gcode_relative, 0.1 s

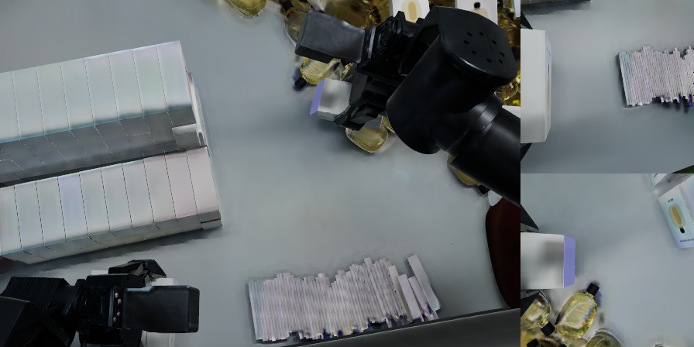R 447 -139 78, 9 25 -96, 92 -38 -1, 52. L 198 165 81, -7 -33 -94, -98 19 1, 87. Camera 156 33 902, 24 -4 -97, -15 -99 0

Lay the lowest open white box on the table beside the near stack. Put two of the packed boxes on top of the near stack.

T1 G91 G1 X-2.7 Y2.4 Z9.9 A0.0 B0.0 C0.0 S46.8
T2 G91 G1 X-1.2 Y-1.4 Z18.0 A0.1 B0.2 C0.1 S83.1
